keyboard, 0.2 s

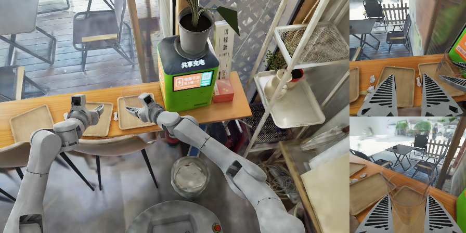R -192 1060 653, -56 54 63, 75 1 67, 90. L -357 971 573, -5 70 71, 100 0 8, 70. Camera 1182, 0 88 48, 100 0 0

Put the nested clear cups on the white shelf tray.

R> r15 x2
